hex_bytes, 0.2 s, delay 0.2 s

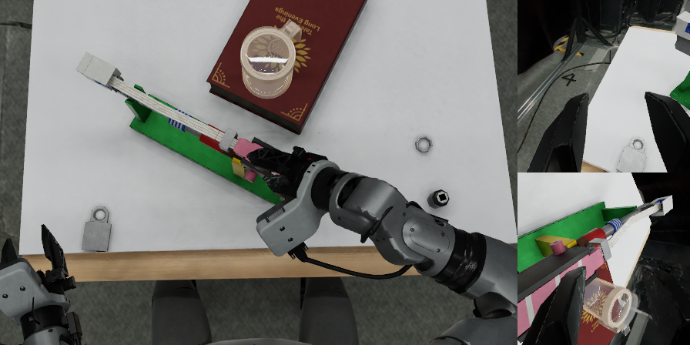R 5 717 137, -68 65 34, -46 -74 50, 41. L -292 743 51, -36 33 87, 93 1 38, 42. Camera 952, 0 98 18, 100 0 0

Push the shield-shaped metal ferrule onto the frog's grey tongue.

8008308388897FD6337E28007F28018008008007DC
